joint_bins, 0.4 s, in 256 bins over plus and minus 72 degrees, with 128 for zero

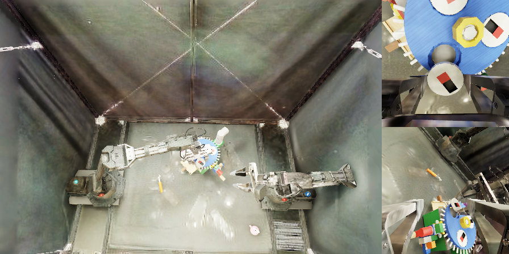R joints 2 -60 62 -12 21 -35, 3 -196 265, 3 92 -39, 66 27 69, 57. L joints 16 26 -21 -8 73 -86, 116 -47 162, -7 -23 -97, 25 -95 21, 49. Camera -223 0 1250, 44 0 -90, 2 -100 1

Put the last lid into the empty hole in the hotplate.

128 140 102 137 179 158 255 126 145 102 141 151 133 27
